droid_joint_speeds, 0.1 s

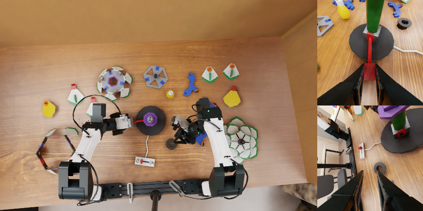R joints 4 107 74 -82 -44 -66, 245 -119 125, -32 68 -66, 74 -26 -63, 28. L joints -6 108 55 -26 48 72, 326 98 38, 8 -74 -67, -99 -13 2, 21. Camera 271 -28 1115, 12 -2 -99, -4 -100 1

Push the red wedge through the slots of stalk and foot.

[0.00, 0.00, 0.00, 0.00, 0.00, 0.00, 0.71, 0.00, 0.25, 0.41, -0.44, 0.01, 0.37, 1.00]
